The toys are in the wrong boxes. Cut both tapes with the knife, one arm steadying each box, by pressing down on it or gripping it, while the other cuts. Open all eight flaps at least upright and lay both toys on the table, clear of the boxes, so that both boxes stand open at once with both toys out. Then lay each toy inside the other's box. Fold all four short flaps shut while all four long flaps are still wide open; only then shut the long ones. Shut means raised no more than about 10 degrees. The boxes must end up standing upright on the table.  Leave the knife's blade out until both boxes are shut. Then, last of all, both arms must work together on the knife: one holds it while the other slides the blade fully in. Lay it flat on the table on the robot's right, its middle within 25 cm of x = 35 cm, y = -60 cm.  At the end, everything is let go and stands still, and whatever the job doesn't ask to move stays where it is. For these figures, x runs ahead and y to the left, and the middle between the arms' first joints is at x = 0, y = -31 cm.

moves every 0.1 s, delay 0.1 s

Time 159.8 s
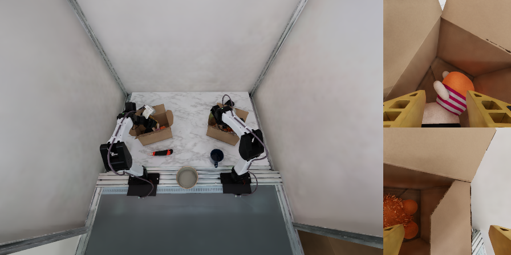C560 R583709376573565519568432472087 L442710384558571540569483430040

R520494499 L498536499495497501500
R515484498503498500500 L497534499493497501500
R514482496503499500500 L497535499492496501500
R513478495 L500533501492497501500
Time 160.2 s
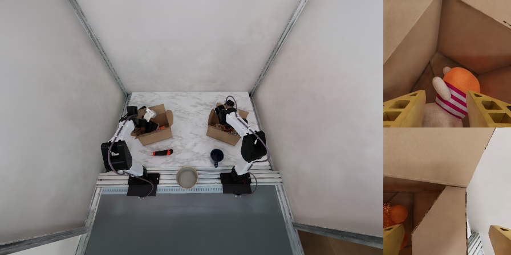C560 R588709377573565520568432472087 L442717383557572540571482432040

R511473496502499499500 L503531502493498501500
R512466495503498499500 L507528505495499500500
R513461492503498498500 L510527505495499500500
R517460488503498498500 L510527504495499500500
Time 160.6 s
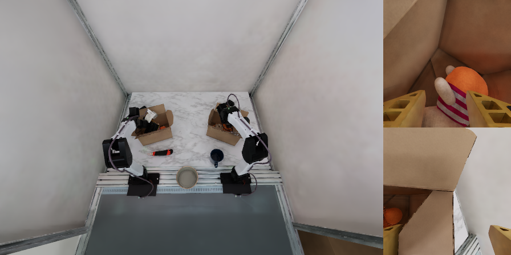C560 R590704377573565522568433471087 L442722384556573539572480434040

R521460485502499497500 L509526504496499501500
R526465486502498496500 L506523502496499501500
R529469487502496495500 L503520501496499501500
R531479489504496495500 L501517500495500501500
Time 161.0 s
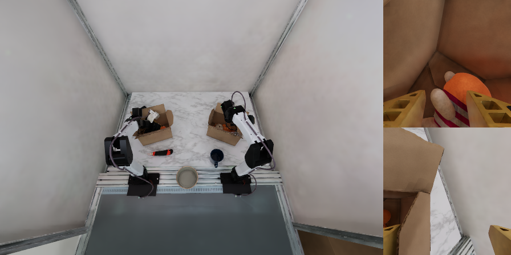C560 R594694375573563526568433470087 L445725386556573539572480434040

R531489492507496495500 L501517498495500501500
R530503488505497496500 L501517498495500501500
R528510485503498496500 L501515498495500501500
R515505486501499497500 L501513497496500501461
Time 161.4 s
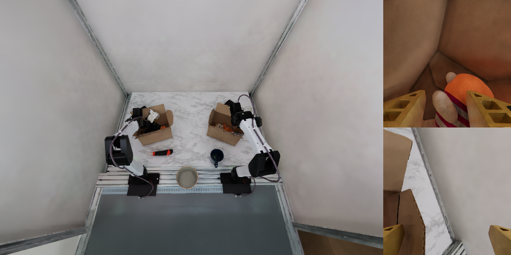C560 R603692370575560529566431469087 L445726386556573539572480434040

R503497489500500498500 L501508498497500500461
R494489490500501499500 L501504498499500500483
R490486486499503500500 L499504498499500501491
R492487488499503500500 L499504499499500501493
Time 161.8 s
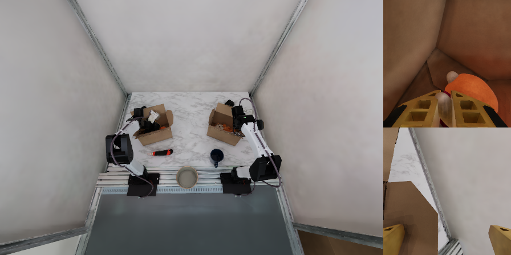C560 R604693366576559528565430470087 L446728386556574537573478435008

R493489493500502500500 L499503499499500501494
R494493496500501500500 L499503499499500501494
R492492500502500500500 L499502499
R493491502 L499502499
